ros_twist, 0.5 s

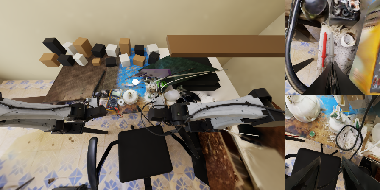R 96 -131 104, 45 22 -87, 41 -91 -2, 47. L 138 275 22, 53 -1 -85, 22 -97 14, 7. Camera -68 -34 657, 45 -2 -89, -1 -100 1

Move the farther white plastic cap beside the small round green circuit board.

right_twist: {linear: {x: -0.001, y: -0.001, z: 0.000}, angular: {x: 0.00, y: 0.00, z: 0.00}}
right_gripper: {position: 0.047}
left_twist: {linear: {x: 0.001, y: 0.001, z: 0.000}, angular: {x: 0.00, y: 0.00, z: 0.00}}
left_gripper: {position: 0.022}
